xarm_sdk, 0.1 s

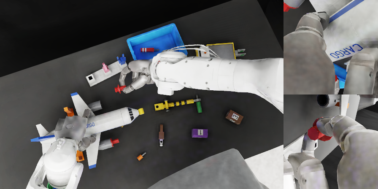R 474 47 98, -34 73 -60, -78 14 61, 12, tips -38 -89 191, -36 -106 191, -19 -80 96, 0 -82 92, 20 -87 81. L 387 198 92, -1 -14 -99, 100 -5 0, 53, tips -48 71 199, -48 136 200, -17 78 100, 1 80 93, 21 83 84. Camera 256 60 998, 19 -7 -98, -35 -94 0
right.set_servo_cartesian([474.3, 47.4, 98.3, 134.7, 31.5, -127.7])
right.set_gripper_position(106)
right.move_thumb(-37.5, -89.0, 191.3)
right.move_index(-35.6, -106.5, 191.4)
right.move_middle(-19.2, -79.8, 96.3)
right.move_ring(0.2, -82.1, 92.4)
right.move_little(20.0, -87.5, 80.9)
left.set_servo_cartesian([386.9, 198.3, 92.3, -179.9, 7.9, 87.0])
left.set_gripper_position(471)
left.move_thumb(-48.0, 71.1, 199.0)
left.move_index(-48.4, 136.3, 199.8)
left.move_middle(-16.7, 78.4, 100.2)
left.move_ring(1.1, 79.7, 92.8)
left.move_little(20.8, 82.5, 84.4)

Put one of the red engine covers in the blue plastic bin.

right.set_servo_cartesian([483.3, 28.9, 118.3, 135.0, 32.6, -128.2])
right.set_gripper_position(0)
left.set_servo_cartesian([386.7, 198.1, 92.3, -179.9, 7.9, 87.0])
left.set_gripper_position(87)
left.move_thumb(-48.0, 71.0, 199.0)
left.move_index(-48.4, 136.2, 199.8)
